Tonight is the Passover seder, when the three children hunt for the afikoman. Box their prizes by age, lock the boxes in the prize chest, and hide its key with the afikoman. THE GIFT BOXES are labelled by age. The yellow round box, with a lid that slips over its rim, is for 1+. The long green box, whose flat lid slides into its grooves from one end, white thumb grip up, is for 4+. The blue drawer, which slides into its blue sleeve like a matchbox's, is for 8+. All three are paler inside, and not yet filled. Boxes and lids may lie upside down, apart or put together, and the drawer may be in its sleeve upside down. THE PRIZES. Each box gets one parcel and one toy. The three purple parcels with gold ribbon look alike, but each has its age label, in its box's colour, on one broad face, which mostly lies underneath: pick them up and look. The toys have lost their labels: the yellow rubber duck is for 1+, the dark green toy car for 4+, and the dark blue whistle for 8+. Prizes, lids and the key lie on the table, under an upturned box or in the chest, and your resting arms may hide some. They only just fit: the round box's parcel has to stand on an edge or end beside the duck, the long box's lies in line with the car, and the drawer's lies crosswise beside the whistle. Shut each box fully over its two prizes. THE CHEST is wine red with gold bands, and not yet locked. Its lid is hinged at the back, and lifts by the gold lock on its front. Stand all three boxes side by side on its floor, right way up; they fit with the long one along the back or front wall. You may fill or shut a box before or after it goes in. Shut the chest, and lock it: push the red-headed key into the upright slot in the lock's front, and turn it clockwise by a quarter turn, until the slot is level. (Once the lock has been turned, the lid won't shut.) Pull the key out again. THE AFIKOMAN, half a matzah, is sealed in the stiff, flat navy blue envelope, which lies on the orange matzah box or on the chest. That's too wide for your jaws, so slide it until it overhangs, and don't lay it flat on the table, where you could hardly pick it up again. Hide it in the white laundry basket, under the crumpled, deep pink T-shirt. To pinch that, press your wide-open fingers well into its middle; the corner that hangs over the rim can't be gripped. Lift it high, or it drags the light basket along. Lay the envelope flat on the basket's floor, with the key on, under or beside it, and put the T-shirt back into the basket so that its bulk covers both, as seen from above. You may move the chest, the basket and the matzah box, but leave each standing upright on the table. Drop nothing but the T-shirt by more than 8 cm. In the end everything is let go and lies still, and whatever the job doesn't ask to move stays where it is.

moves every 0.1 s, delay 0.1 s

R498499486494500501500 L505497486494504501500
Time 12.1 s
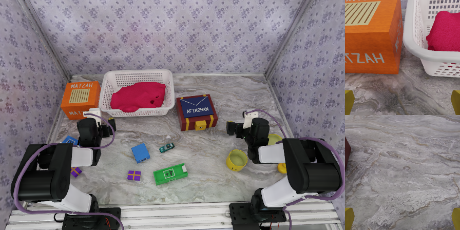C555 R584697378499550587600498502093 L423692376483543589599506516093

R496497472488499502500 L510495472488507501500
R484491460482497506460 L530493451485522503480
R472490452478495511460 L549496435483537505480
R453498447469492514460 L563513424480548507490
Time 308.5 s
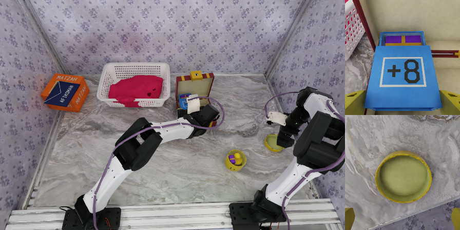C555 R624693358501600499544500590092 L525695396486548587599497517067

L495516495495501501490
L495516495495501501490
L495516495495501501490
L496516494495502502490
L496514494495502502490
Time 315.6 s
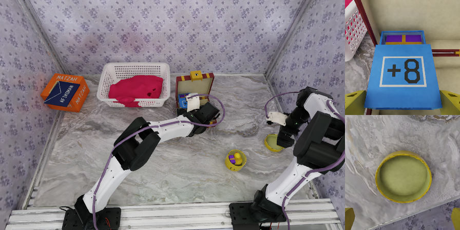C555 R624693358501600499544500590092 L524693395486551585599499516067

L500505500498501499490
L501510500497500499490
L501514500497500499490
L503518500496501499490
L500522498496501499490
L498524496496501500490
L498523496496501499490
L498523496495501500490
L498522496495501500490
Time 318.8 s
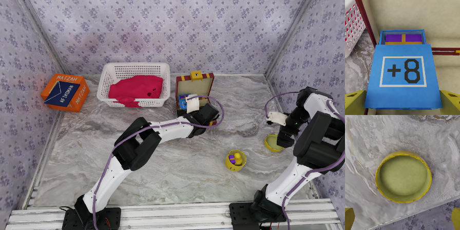C555 R624693358501600499544500590092 L525695395487551585599497517067

L497496496491500503490
L497493495491500503490
L498490495491500502490
L498491488490500502490
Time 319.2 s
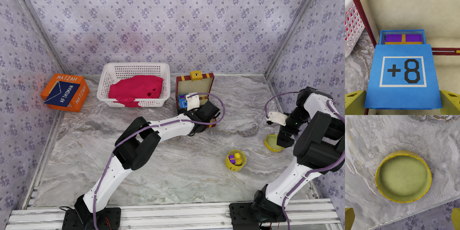C555 R624693358501600499544500590092 L525694395487555583598497518067

L499493482490500501490
L501493478490501501490
L503493476491502501490
L501494478491502502490
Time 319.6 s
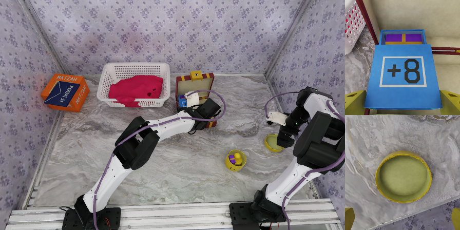C555 R624693358501600499544500590092 L525693395486558580598496519067

L502494479492503502490
L502494480492503503490
L502495481493503503490
L502495481493504503490
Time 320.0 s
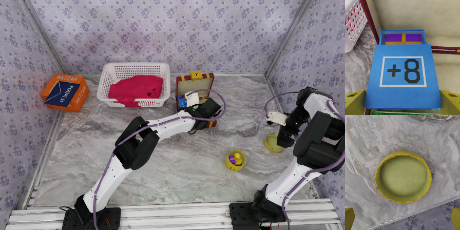C555 R624693358501600499544500590092 L524693394486559579598496521067

L502495481493504503490
L502495482493504503490
L502495484494503502490
L500490493
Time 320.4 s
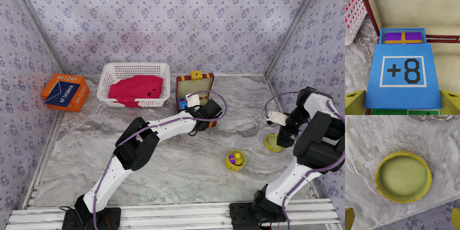C555 R624693358501600499544500590092 L525695390487564575598499518067

L496484504
L497484506504499500490
L497485507504499500490
L498486507505499500490
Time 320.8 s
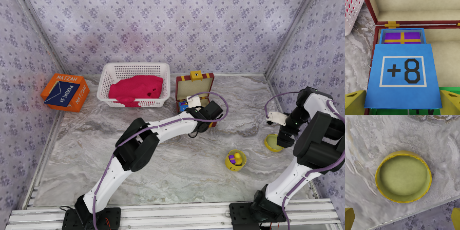C555 R624693358501600499544500590092 L526696388488567573599500517067

L498486508505499500490
L499486507505499499490
L499487507505499499490
L500487506505499500490
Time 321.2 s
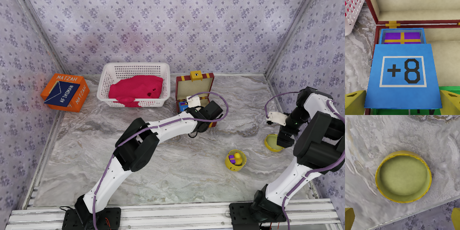C555 R624693358501600499544500590092 L526695387487568573599501517067

L501488506505499499490
L501488506505499499490
L499489508502499499490
L499491509499500499490
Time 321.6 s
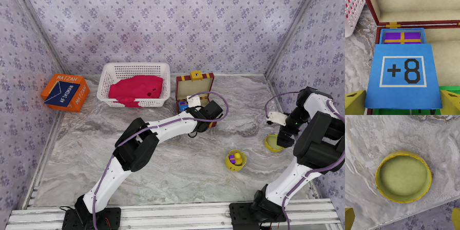C555 R624693358501600499544500590092 L525695387487567573599502516067

L499493513497500498490
L498497515496500498490
L497506515495500499490
L498516512495500500490
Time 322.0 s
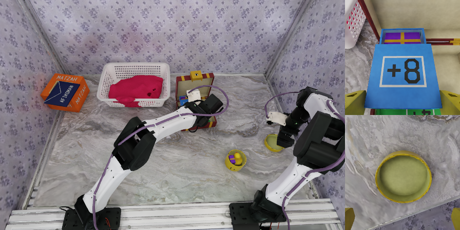C555 R624693358501600499544500590092 L525688391488566574599498517067

L500525510494501501490
L501532509494502501490
L501537509494502502490
L500542508495501503490
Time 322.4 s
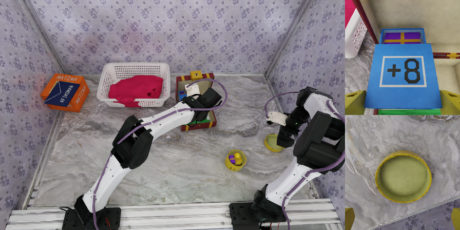C555 R624693358501600499544500590092 L524684395489565575598497518067

L502542507495501502490
L504541505495501502490
L504538505495501501490
L505537505496501501490
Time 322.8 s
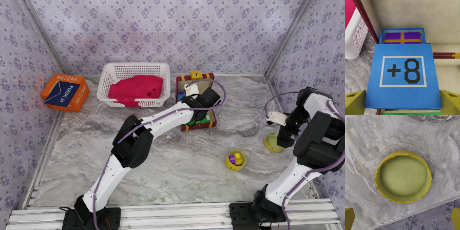C555 R624693358501600499544500590092 L523685395488566575598498517067

L505536504496501500490
L505535505496501500490
L504533504496501500490
L502525502496500500490
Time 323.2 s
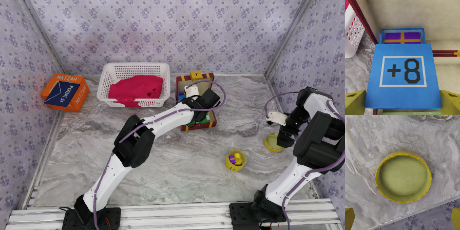C555 R624693358501600499544500590092 L524690396488566574599499517067

L502513501
L501511499
L500511497
L500510497
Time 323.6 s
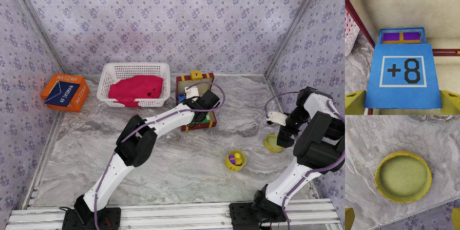C555 R624693358501600499544500590092 L524692397488566574598499517067

L500510497
L500510497
L500510497
L499509497
L499509497
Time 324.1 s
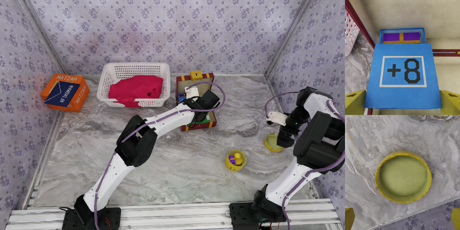C555 R624693358501600499544500590092 L524692398488566574598499518067

L499509496
L499509497
L499509497
L499509497
L499508497
L499508497
L499508497
L499508497
L499508497
L499503495
L500498492
L501498486
L503497480
L503499473
L502501467496501501490
L502503469493501501490
L501505471490503502490
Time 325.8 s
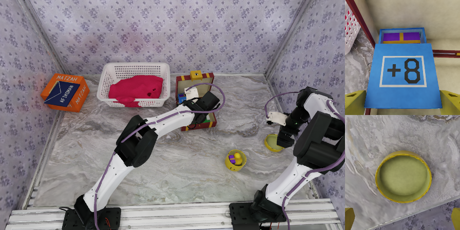C555 R624693358501600499544500590092 L525692397488565575598496520067

L501504473490503503490
L501504473490504503490
L501504473490504504490
L501504473490504504490
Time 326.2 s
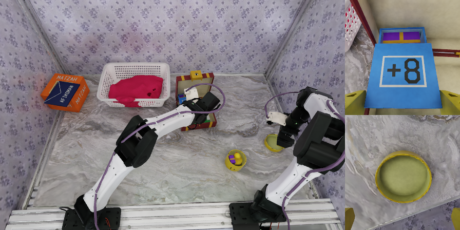C555 R624693358501600499544500590092 L525692397488565575598494521067

L501504473490504504490
L501505473490504504490
L500505474491504504490
L499505477491504504490
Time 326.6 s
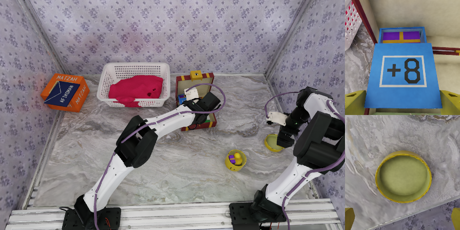C555 R624693358501600499544500590092 L525692396488566574598495521067

L499504479492504504490
L499503480492504503490
L498503483493503503490
L496501489496502503490
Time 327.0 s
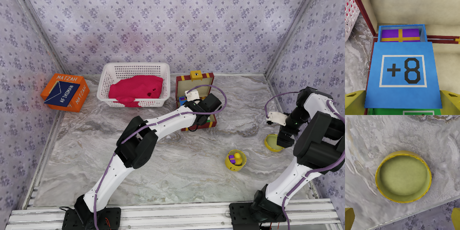C555 R624693358501600499544500590092 L526694391490571570598497518067

L492490502502499503490
L492490504503498502490
L493490505503498502490
L493491506504498502490
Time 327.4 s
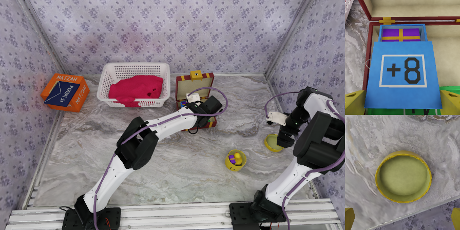C555 R624693358501600499544500590092 L527696388491574567599498516067

L494491506504498502490
L496491506504498501490
L496492507504498501490
L497491507504499501490
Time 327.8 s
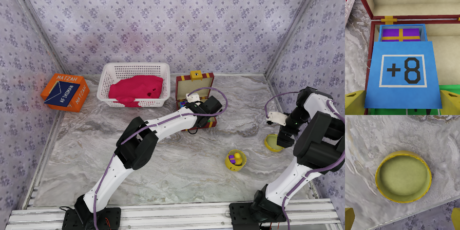C555 R624693358501600499544500590092 L526696388490574566599499516067

L498492506504499501490
L499492505504499500490
L500492505504499500490
L500492505504499500490
L501492505504499500490
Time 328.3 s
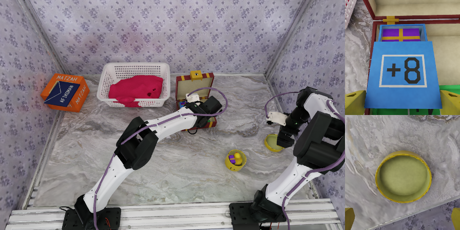C555 R624693358501600499544500590092 L526696388489574566599500516067

L502492505503500499490
L503493505503500498490
L504493505503500498490
L504493504503500498490
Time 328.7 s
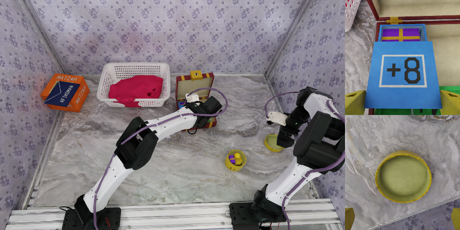C555 R624693358501600499544500590092 L525696388487573567599502517067

L504494504503500498490
L504494504502500498490
L504494504502500497490
L504494503502500497490
L505494503502500497490
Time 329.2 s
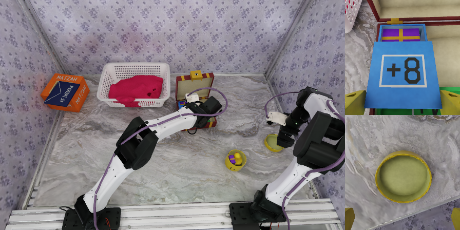C555 R624693358501600499544500590092 L525695388487573567599502517067

L504495502
L502496502
L502496501
L501497501
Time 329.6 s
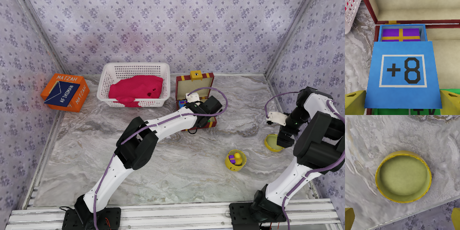C555 R624693358501600499544500590092 L525695389488572568599500517067

L501497500
L501497500
L500499500497501500490
L499501500494501500490
L499502503493501500490
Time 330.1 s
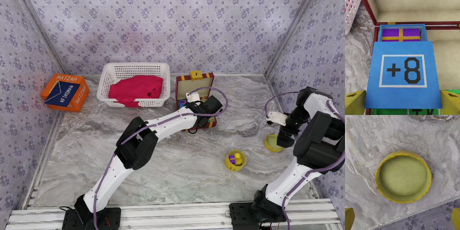C555 R624693358501600499544500590092 L526694389489572569599499517067

L496509504492501501490
L493519504491501503490
L492528503491501505490
L493533502490502505490
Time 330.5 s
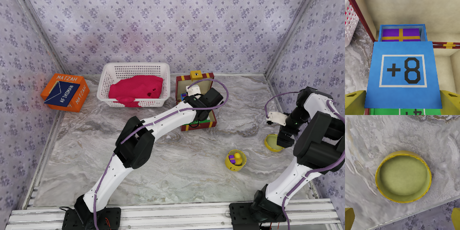C555 R624693358501600499544500590092 L527686393492570571598494518067

L494537502490502506490
L494541502490502506490
L494543503491502506490
L494545503491502507490
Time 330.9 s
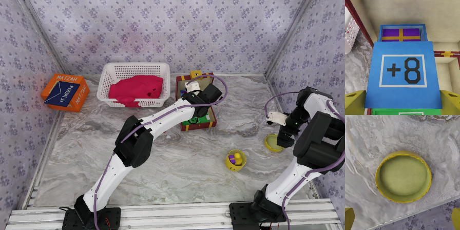C555 R624693358501600499544500590092 L526683395492570571598493518067

L495545504491502506490
L497544502491502505490
L497542500491501505490
L498539498492502504490
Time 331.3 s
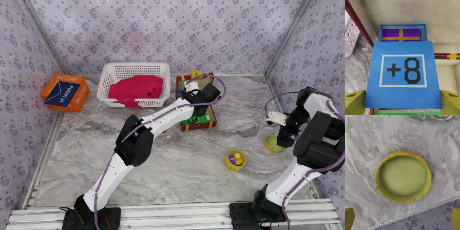C555 R624693358501600499544500590092 L525685397491570571598495518067

L498539497492502504490
L498540497491502505490
L498540497491501504490
L498537497492501504490
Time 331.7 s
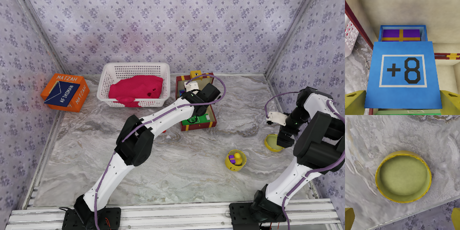C555 R624693358501600499544500590092 L525687397491571570598495517067

L497528496494501504490
L497513496496501502490
L497512496496500502490
L498512496496500501490
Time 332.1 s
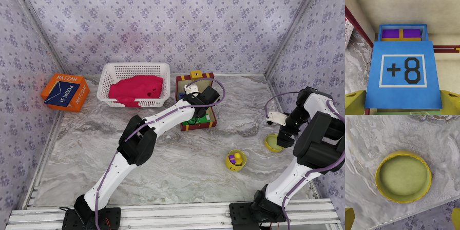C555 R624693358501600499544500590092 L525692398490572568599497517067

L498511496496500501490
L498511496496500501490
L498511496497500501490
L498510497497500501490
L498510497497500501490
L498510497497500501490
L498510497497500501490
L498510497497500501490
L498509497497500501490
L498509497497500501490
L498509497497500501490
L498509497497500501490
L498509497497500501490
L498509497497500501490
L499503499501500502490
L499498500505500502490
L499494500508500502490
L499490499510499503490
L498485496509500502490
L498482494508500502490
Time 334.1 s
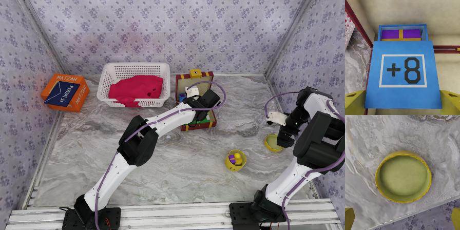C555 R624693358501600499544500590092 L525693398488568572598499517067

L497480495507500501490
L498480495505500501490
L498479500506500501490
L498478505508500501490
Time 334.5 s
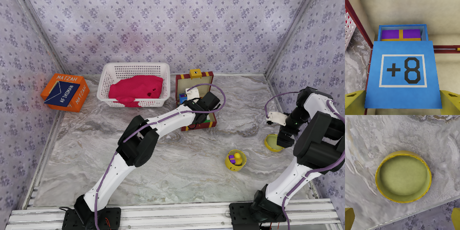C555 R624693358501600499544500590092 L525694397488566574599499517067

L498479509509500501490
L497479512510500501490
L497480514510500501490
L496480516510500501490
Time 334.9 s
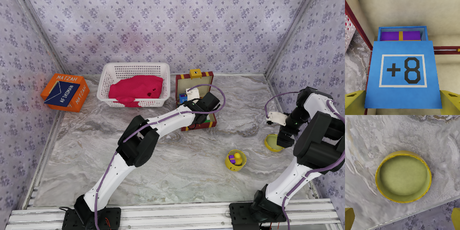C555 R624693358501600499544500590092 L525694398488565575599500516067

L495481516509499501490
L496481516509499501490
L495482518509498500490
L495482520509498500490
